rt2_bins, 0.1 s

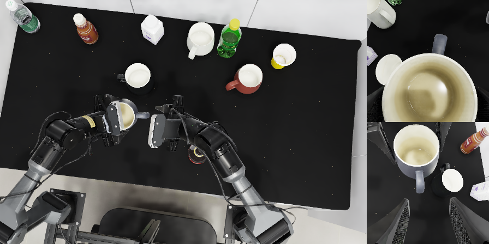R 278 -7 287, 29 63 -72, 94 -4 34, 45. L 285 108 213, 38 -48 -79, -92 -27 -29, 89. Camera 122 -86 1299, 15 1 -99, 9 -100 0

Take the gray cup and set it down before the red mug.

0 129 130 126 127 128 129 143 128 127 128 127 126 125 134
